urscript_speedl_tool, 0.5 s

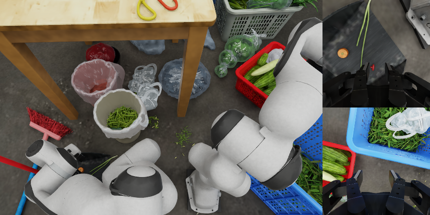R 566 682 482, 0 100 0, -60 0 -80, 49. L -391 995 169, 17 98 -12, 78 -21 -60, 30. Camera 1146, 0 88 48, 100 0 0

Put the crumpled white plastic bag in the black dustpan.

speedl(in_tool([0.000, 0.000, 0.000, 0.00, 0.00, 0.00]), a=5) # right
rq_move(107) # right
speedl(in_tool([0.151, 0.015, -0.164, 0.02, -0.12, -0.28]), a=5) # left
rq_move(166) # left
